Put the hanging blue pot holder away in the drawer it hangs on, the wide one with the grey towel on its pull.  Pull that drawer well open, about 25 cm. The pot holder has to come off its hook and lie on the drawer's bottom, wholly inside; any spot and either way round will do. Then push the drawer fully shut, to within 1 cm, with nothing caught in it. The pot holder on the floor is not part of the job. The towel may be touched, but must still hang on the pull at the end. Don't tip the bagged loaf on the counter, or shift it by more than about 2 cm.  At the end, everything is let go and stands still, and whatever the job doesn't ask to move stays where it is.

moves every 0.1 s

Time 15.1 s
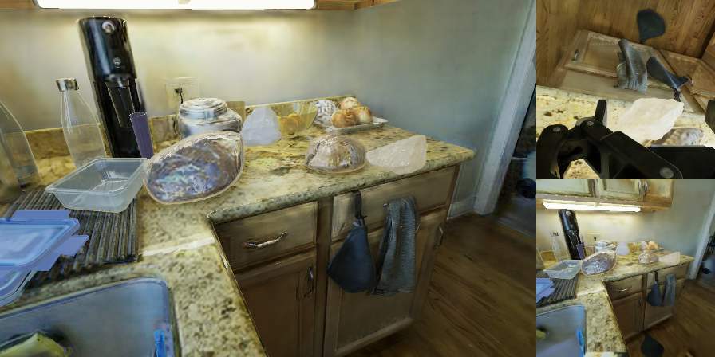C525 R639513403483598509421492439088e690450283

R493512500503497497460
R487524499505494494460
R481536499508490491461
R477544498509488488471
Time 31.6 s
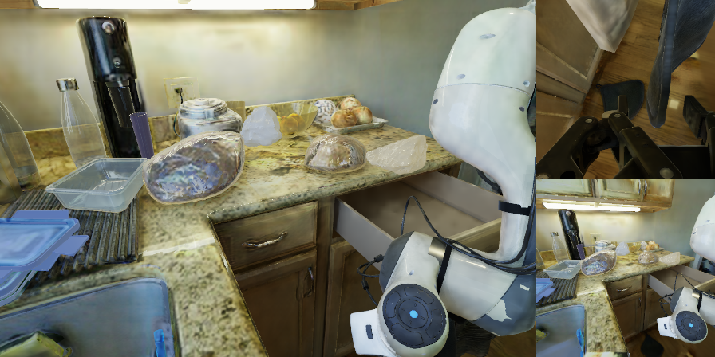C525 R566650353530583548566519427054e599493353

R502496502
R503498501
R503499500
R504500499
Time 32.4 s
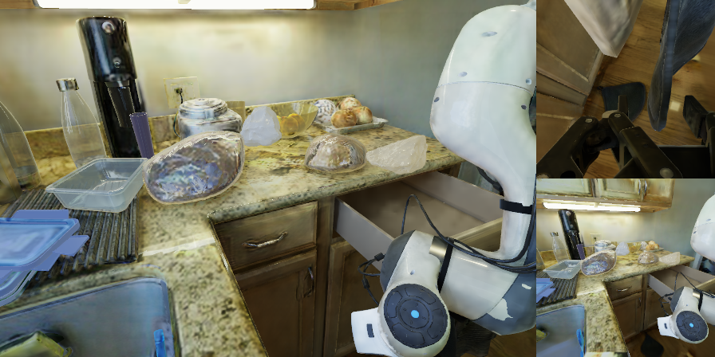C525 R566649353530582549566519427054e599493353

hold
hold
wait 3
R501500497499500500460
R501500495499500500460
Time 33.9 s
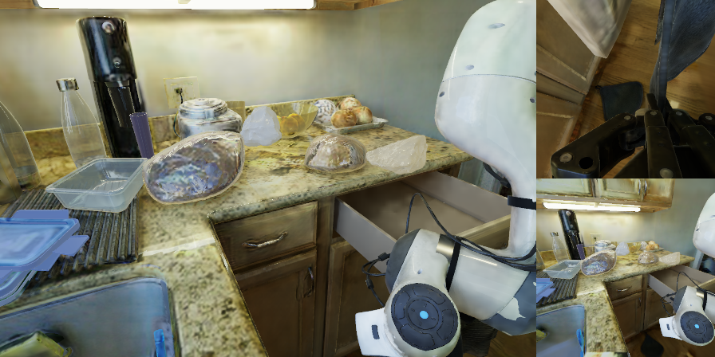C525 R568646350530582548566519428005e600490352

R512471468500500499500
R513466466499499499496
R509447475498496496496
R504431487496493494496
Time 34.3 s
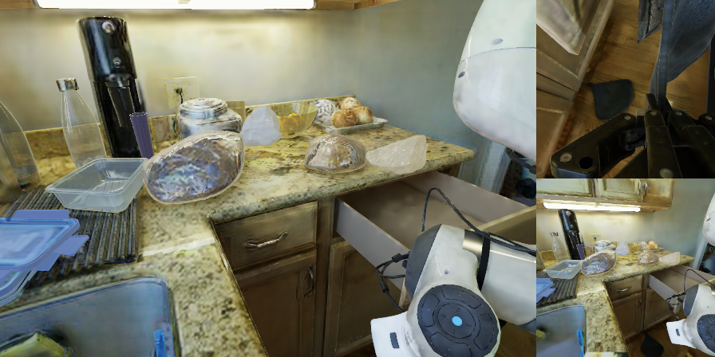C525 R571638340531583547567516428005e603482349

R502417497494489492496
R501410503492486490496e552429482
R505414509489483488496e555433480
R508420510488480487496
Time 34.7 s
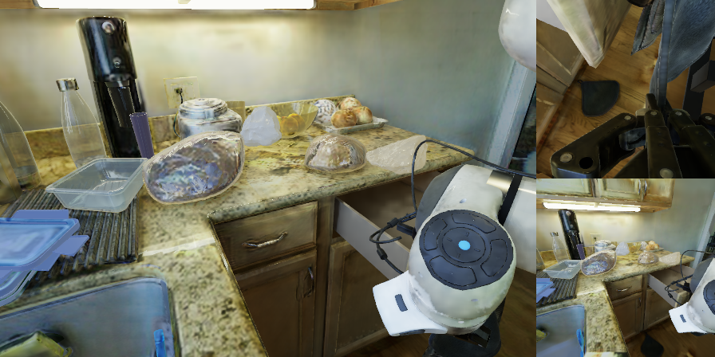C525 R571615339534584543576502435005e614466345

R510431511487478486496
R511439511487478485496
R510445511486478485496
R508448511486478485496
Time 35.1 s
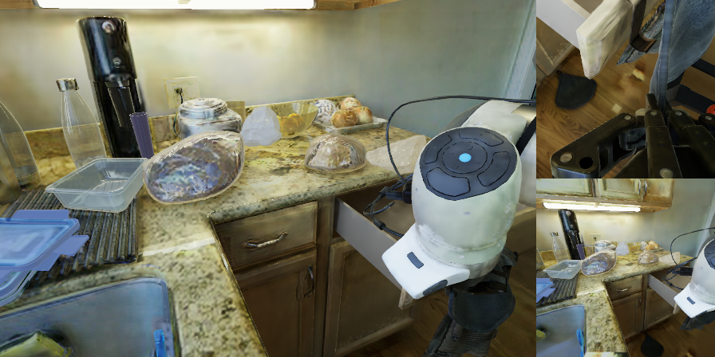C525 R574600341538584539585485449004e626454340

R506449511486477485496
R505448511486477485496
R504447510485477486496
R504446510485478486496
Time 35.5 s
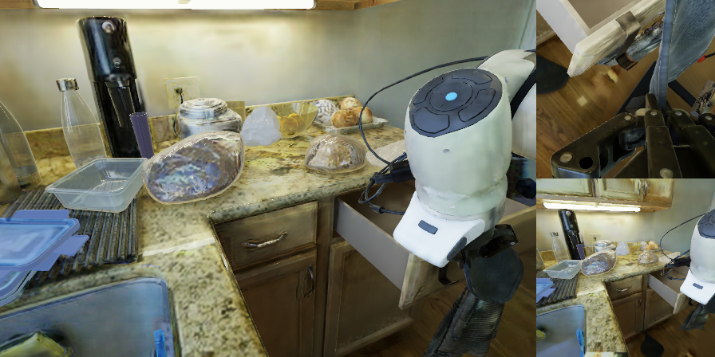C525 R578587344544583535589465470004e634448333

R503446510485477486496
R502445511486477486496
R500448513486477486496
R499452516485477487496
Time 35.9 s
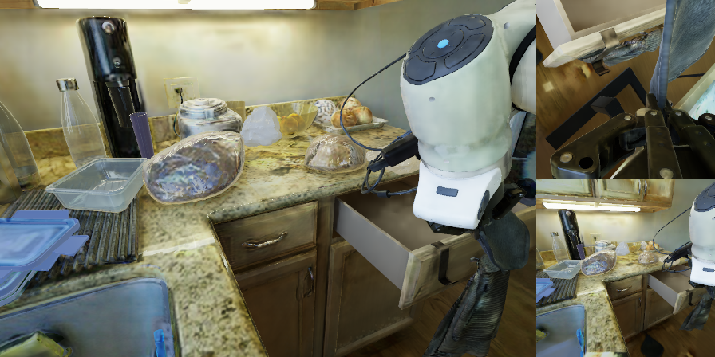C525 R582573347550580533585447497004e642443322

R498462523484478487496
R498472530484478486496
R498485537484479486496
R496497543484480487496
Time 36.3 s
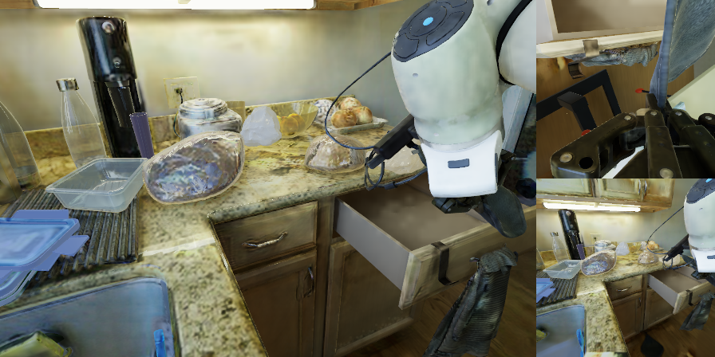C525 R586566355555576534575437520004e644442319

R493502539486484490496
R491510540486486491496
R490514541486486491496
R490517544486486490496
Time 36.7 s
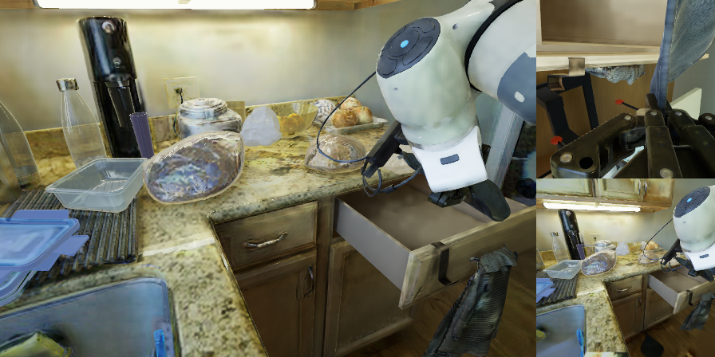C525 R589569366559573535564432536004e642444327

R488514533489489493496
R489518533489491494496e485516542
R490521535489490494496
R492523540489489493496
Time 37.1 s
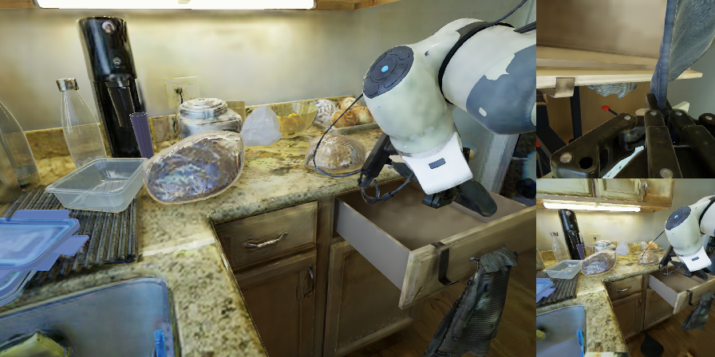C525 R591574376561571534555431546005e639447337

R490520533491491495496
R492526529492493496496
R494531528493494497496
R497536530493494497495
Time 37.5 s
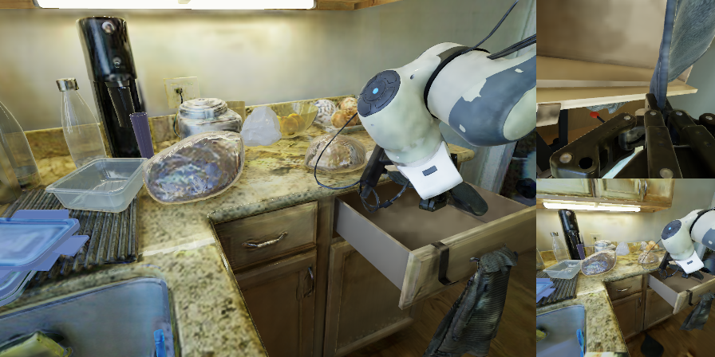C525 R594580384563569534549430552005e637451345

R494530524494495499495
R495535521495497500495
R497538519496499502495
R500543520498500503495
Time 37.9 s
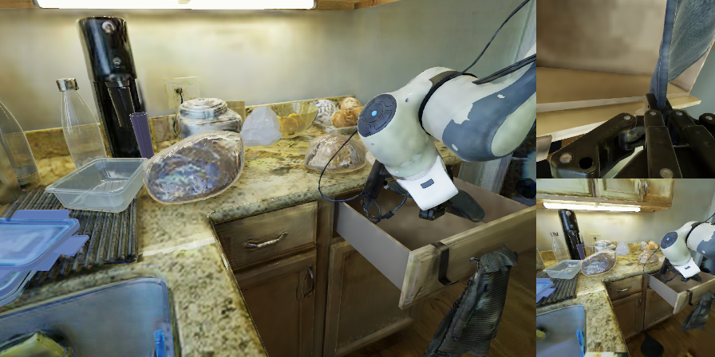C525 R598589389564569533547430554005e635455352

R502547519499502504495
R503546517499502504495
R501543513499502504495
R499537511499502503495
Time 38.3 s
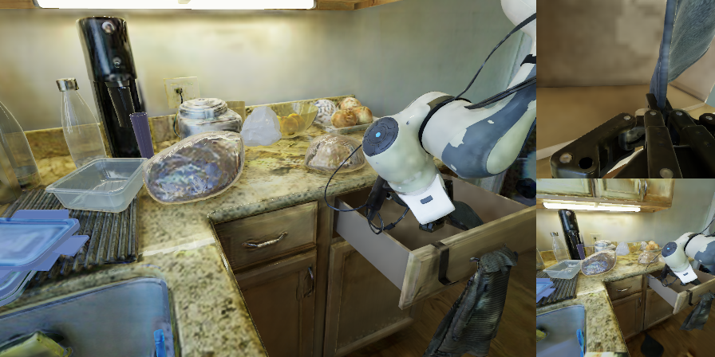C525 R602600392565570531550431552005e634460359

R496529509499501503495
R494524509500501503495
R492521510500500504495
R491519510500500504495
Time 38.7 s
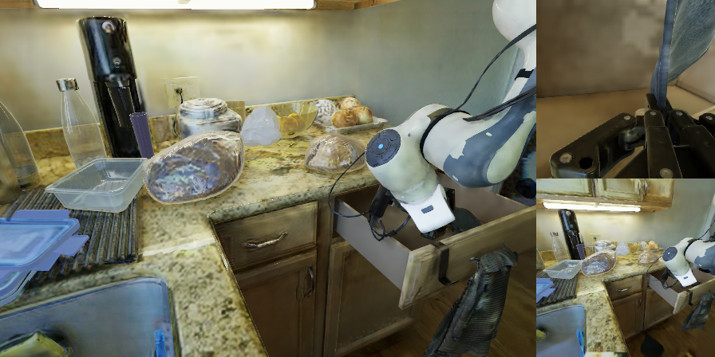C525 R604605393565570530551431551005e633463362

R491518510499500503495
R492518509499500503495
R491518509499500503495
R491519509499500503495
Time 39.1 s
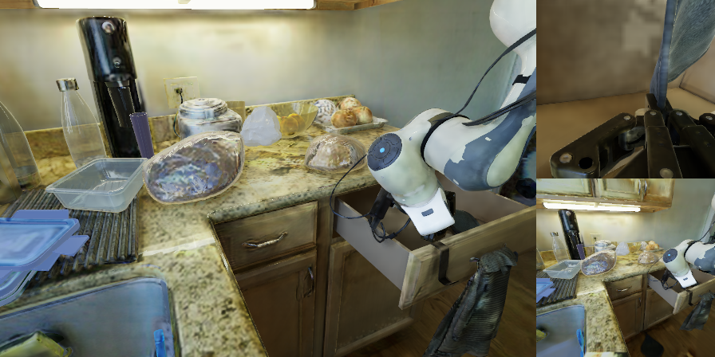C525 R606608394565570530552431550005e633464363

R490517508499499503495
R489514508499499503495
R488512507499499503495
R488510507
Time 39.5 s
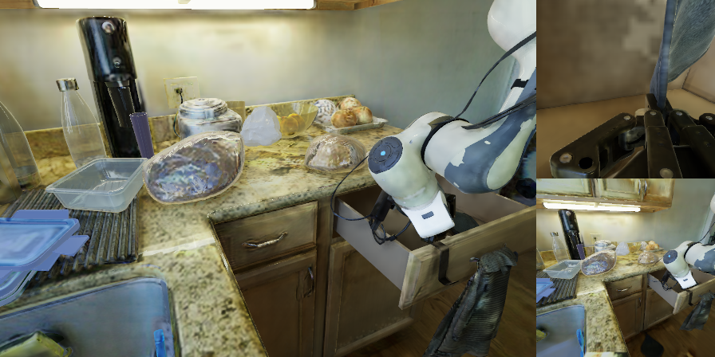C525 R606609394565570529553431549005e633465364

R488509507
R488509507
R490508506
R493507504
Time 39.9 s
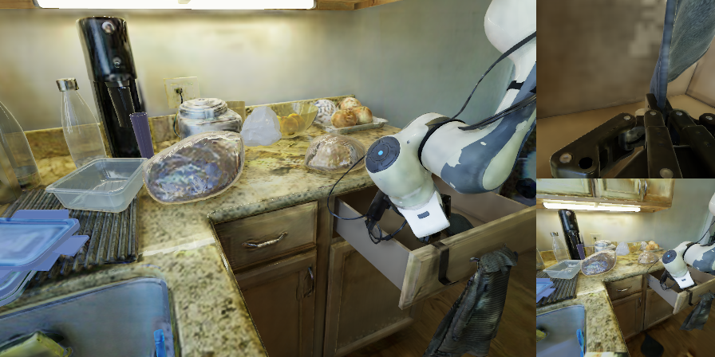C525 R604611396563572530554432550005e633466365

R497505502
R499502501
hold
hold
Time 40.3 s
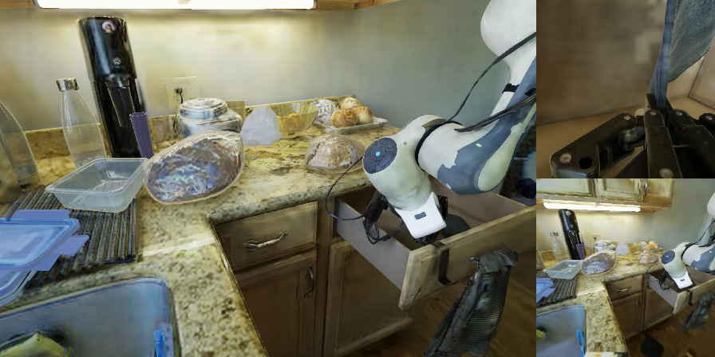C525 R603611396563572530554433550005e632467366

hold
hold
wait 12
R501499499500500500540
R501499499500500500540
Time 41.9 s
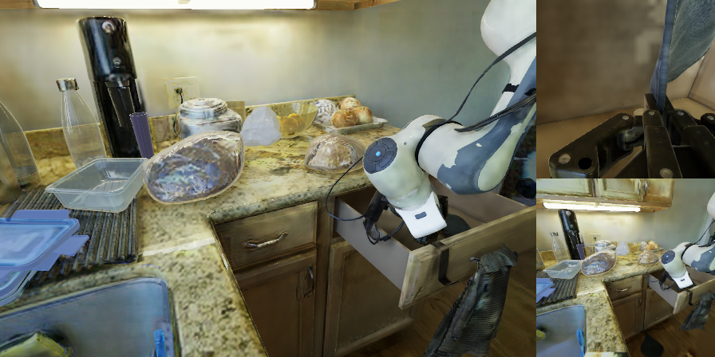C525 R603612396563572529554433551012e632467366

R500499499500500500540
R499499499500500500540
R499498500500500500540
R499498500500500500540
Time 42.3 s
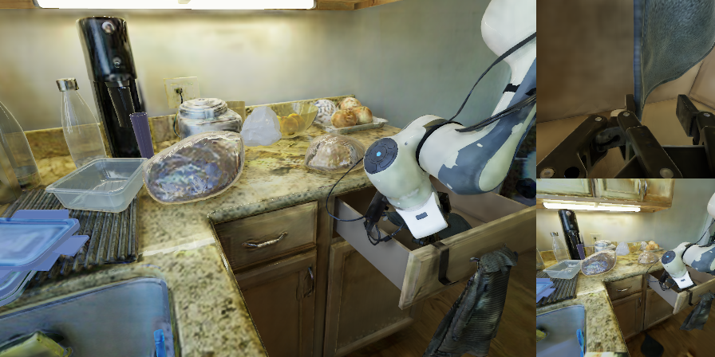C525 R603612396563572529554433551047e633467366

R500498500500500500540
R500499501500500500537
R500499501501500500529
R500499501501500500520
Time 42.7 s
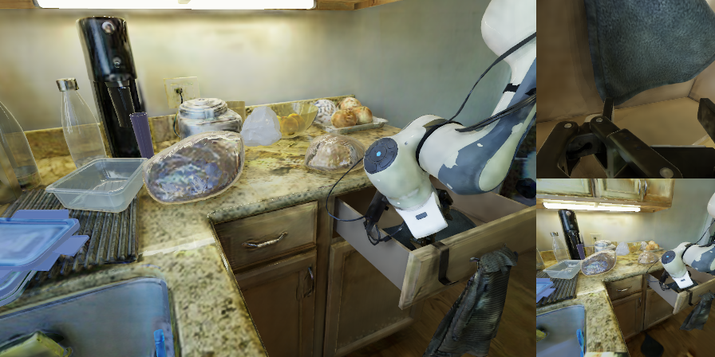C525 R603612396563572529554433551082e633467366

R500499500501500500511
hold
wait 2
R492487496
R484475492
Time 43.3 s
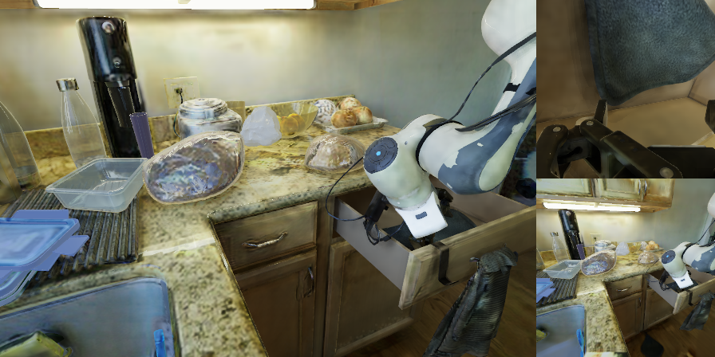C525 R602611396562573530554433551088e633466365

R477459485500499499500
R473446481500498497500
R474435477499492495500
R477430474498487493500
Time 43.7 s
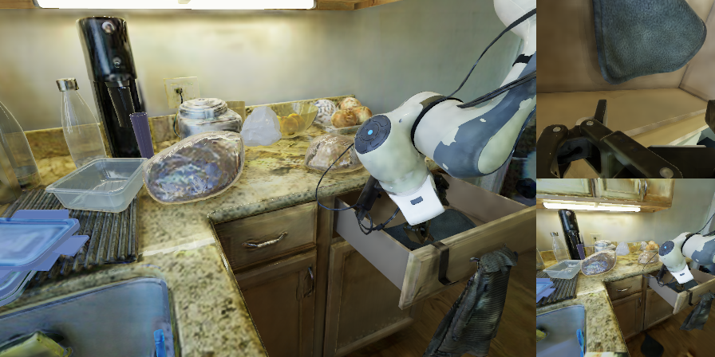C525 R594598390561572531552433554088e633460358

R487437469497481491500
R497446465497478489500
R512466463497476488500
R522482463497476488500
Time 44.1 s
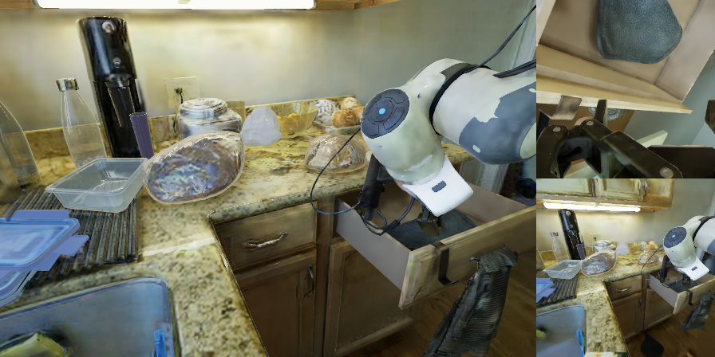C525 R590584381560569541536432564088e635453347

R528493464496476488500
R529499465496475488500
R526501467496474489500
R524501468496473490500
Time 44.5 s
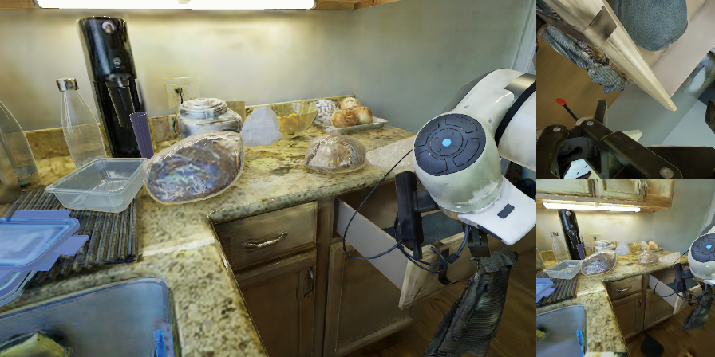C525 R599585369557564551512432573088e637448338

R522506470497473491500
R521510473497472491500
R517522483498476493500
R513532492498480494500
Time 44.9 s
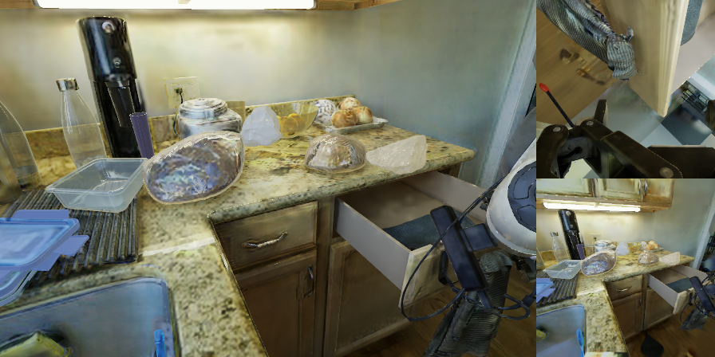C525 R608589360549560563484435574088e637446332

R509542497498485496500e471522534
R503537497497492498500e473521533
R502543497496495499500
R500546499497496499500
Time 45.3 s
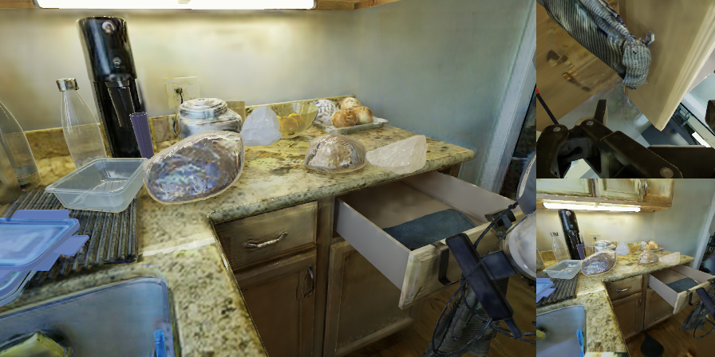C525 R613598360544559567473437573088e632451339

R499551502498496500500
R496551507498497500500
R491548512
R486539516
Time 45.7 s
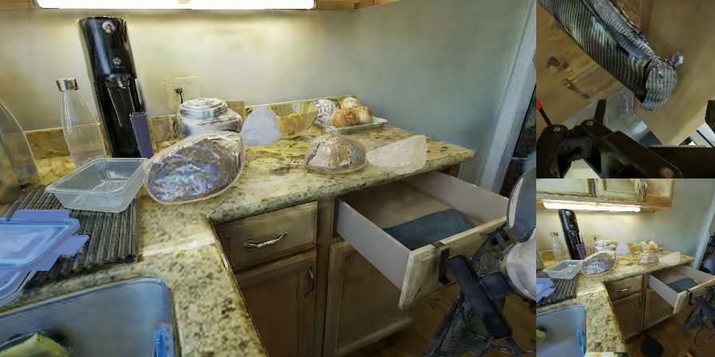C525 R614610363542561567470439574088e625459349

R484531518
R482525519
R482522520
R480517526503498501500
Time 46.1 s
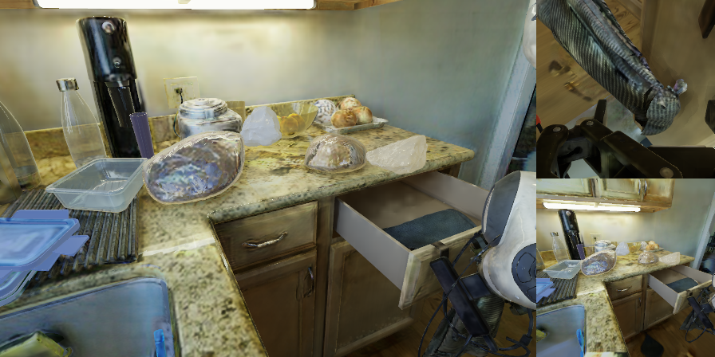C525 R612616368542562566471440574088e622465355

R478514533504497502500
R474511543505496503500
R471509550505497504500
R473508545504497503500
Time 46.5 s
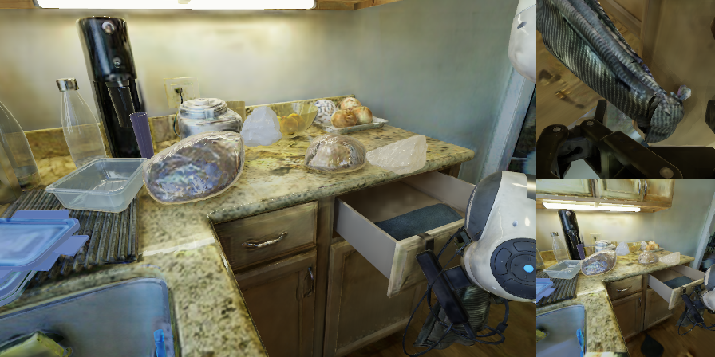C525 R608617377539560570471436571088e622467357

R473508546504497503500
R473508547503497503500
R472509550503497503500e497511510
R471509553502497503500e497512511
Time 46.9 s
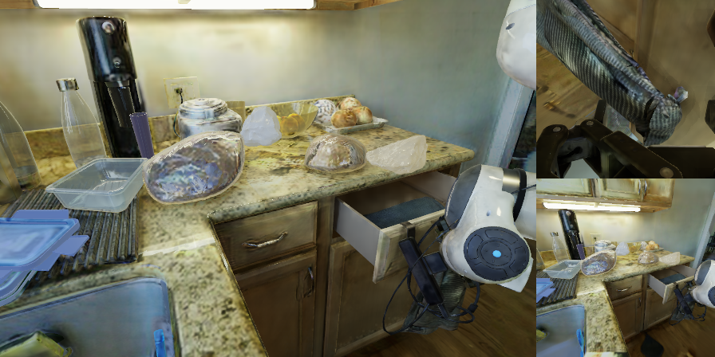C525 R603617389536559573473432568088e622468359

R471510554502497504500
R471510555503496503500
R471510554503496503500
R471510554503496503500
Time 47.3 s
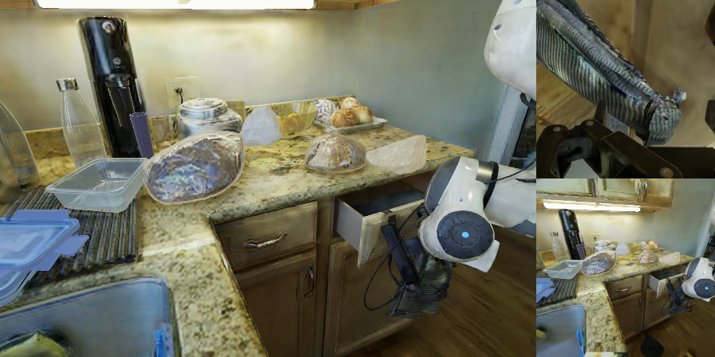C525 R597617401532558575474429566088e623469361

R471511554502496503500
R472511554502496503500
R473512552502497503500
R476512547502497503500
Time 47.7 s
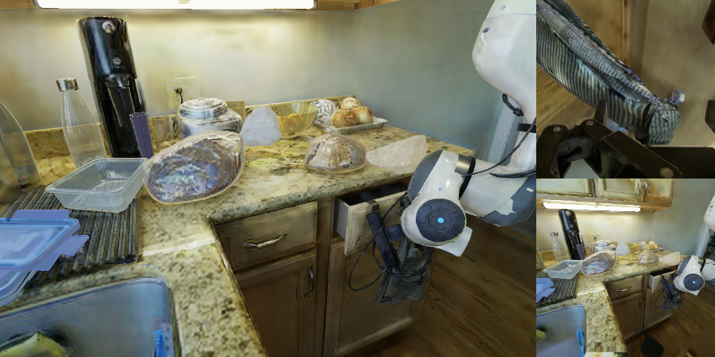C525 R591618416528557578475426563088e623472365

R480512536502497502500
R483512530501497501500
R486512525
R488512521
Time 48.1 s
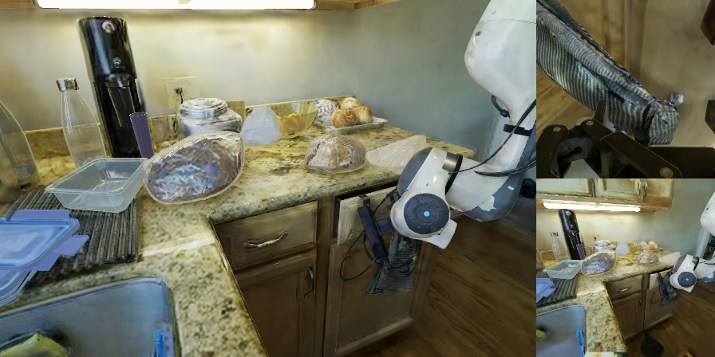C525 R587618424526556579476425561088e623474367

R488512520
R489511519
R489511518
R490511518e494513506
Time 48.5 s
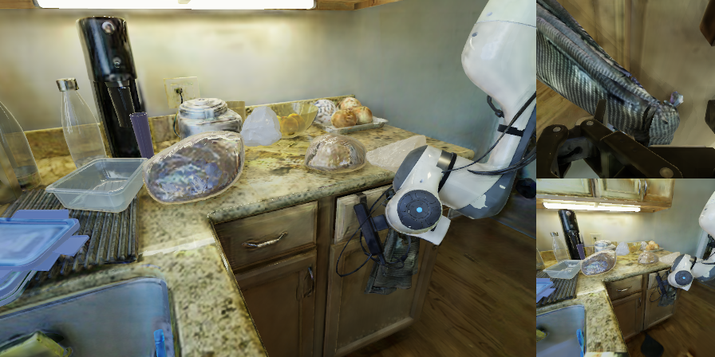C525 R586618426526556579476425561088e624475367

R490512518
R490512518
R491511516
R493511513
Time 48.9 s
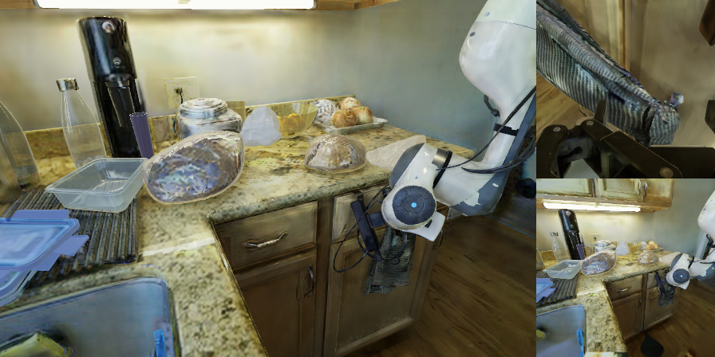C525 R585618429526556578476425562088e624476368

R494511510
R495511508
R495511507
R495511507
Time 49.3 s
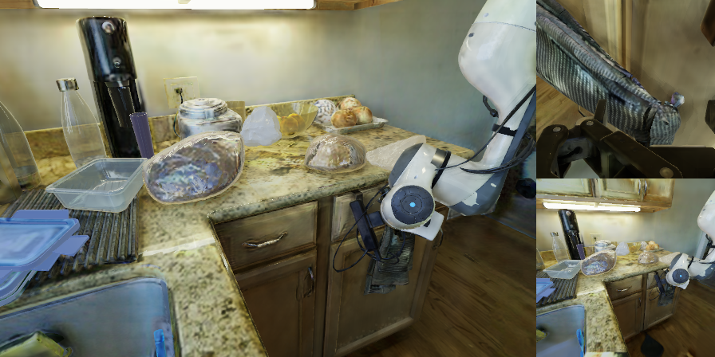C525 R584618430526556579476425562088e623476368

R495511507
R495509506
R496507505
R497505503
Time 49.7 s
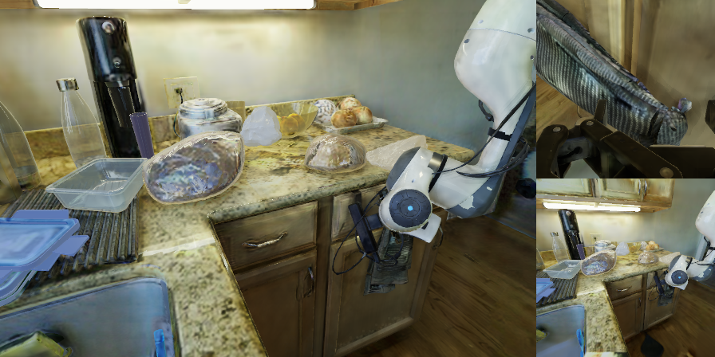C525 R584621431525556579475425561088e622478369

R498502502
R498499502
R499498502
R501493493
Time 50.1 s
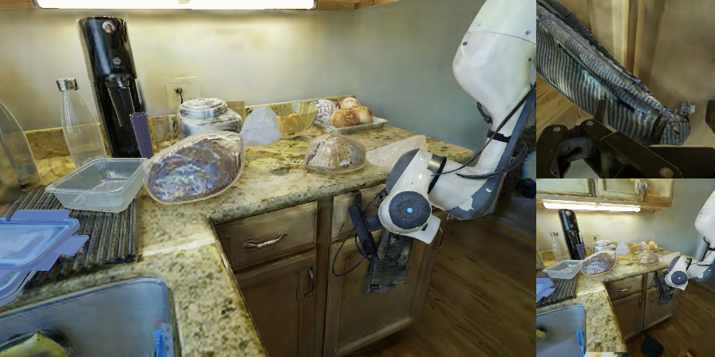C525 R584621431525556579474425561088e622479369

R504488483
R508482470
R513476459
R517473456
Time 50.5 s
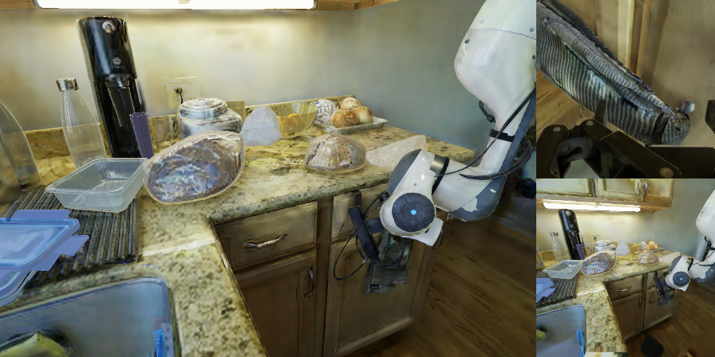C525 R582620427523557579473426562088e622477367

R521471457502502501500
R523471461502503501500
R524473465502504501500
R523475469502504500500
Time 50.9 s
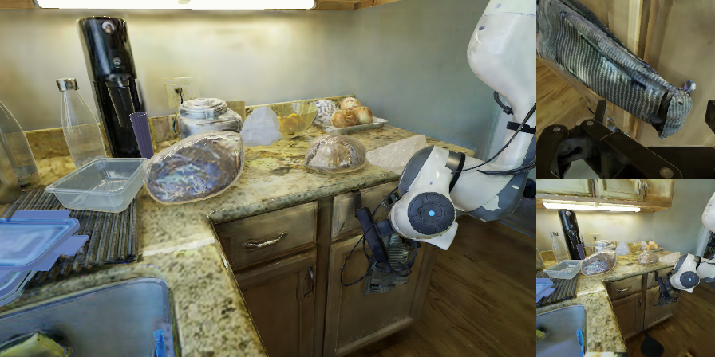C525 R584617419522558579473426562088e622472364

R521477473503503500500
R519478476503503500500
R519480478503503500500
R518481479502504500500
